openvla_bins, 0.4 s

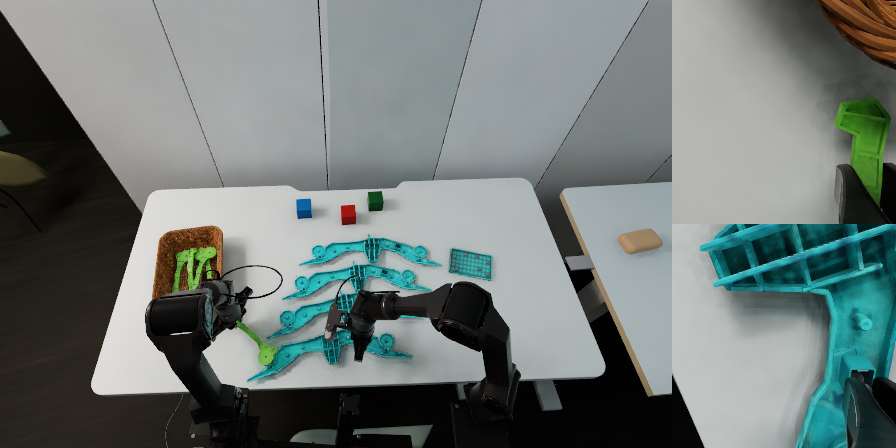R 70 314 1061, 2 55 83, 18 -82 54, 9. L -287 278 1088, -3 54 84, 53 -71 47, 15. Camera 1095, -2 -56 -83

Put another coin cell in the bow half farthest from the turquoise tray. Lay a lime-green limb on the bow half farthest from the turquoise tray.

127 130 132 128 128 128 0 128 128 128 128 128 128 0
